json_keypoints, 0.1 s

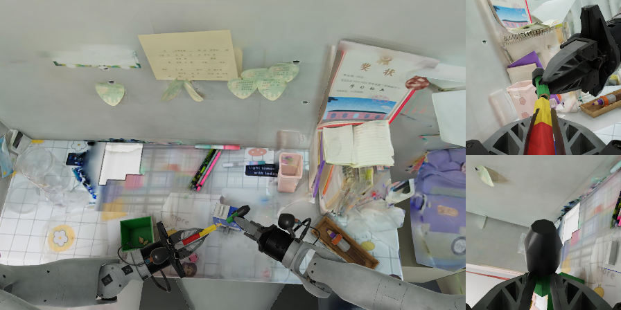R 350 -17 190, 52 84 -16, 16 -29 -94, 14. L 309 59 190, 50 -87 -2, -84 -48 -25, 14. Camera 66 -32 1227, 41 2 -91, 4 -100 -1
{"right": {"points": [287.7, -117.3, 210.2, 347.3, -11.9, 206.4, 352.9, -21.6, 174.6]}, "left": {"points": [249.0, 162.4, 192.9, 294.8, 50.4, 185.8, 323.3, 66.7, 194.3]}}

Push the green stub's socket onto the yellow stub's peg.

{"right": {"points": [287.5, -119.1, 211.0, 350.3, -16.9, 200.7, 350.7, -21.0, 181.1]}, "left": {"points": [252.2, 158.4, 192.4, 303.4, 49.6, 187.8, 320.2, 59.1, 192.8]}}
